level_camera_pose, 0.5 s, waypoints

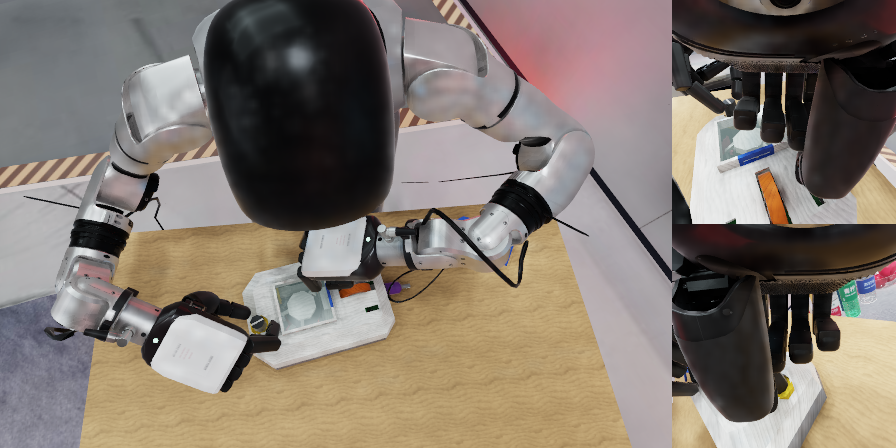R -118 623 113, 32 82 48, 86 -3 -52, 33, tips 4 91 209, -10 171 199, -14 78 131, -32 80 122, -51 87 115. L -3 640 206, 12 94 33, 96 -3 -28, 5, tips -59 -108 196, -68 -152 184, -50 -79 119, -66 -79 108, -83 -84 96. Camera 895, 0 92 40, 100 0 0
R470656278532582548586497448033t500500500i500500500m500500500r500500500l500500500 L499660301512594533596497472005t500500500i500500500m500500500r500500500l500500500

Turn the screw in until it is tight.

R470658277532582548587495450032t500501500 L501661302515593534596495473004t500501500
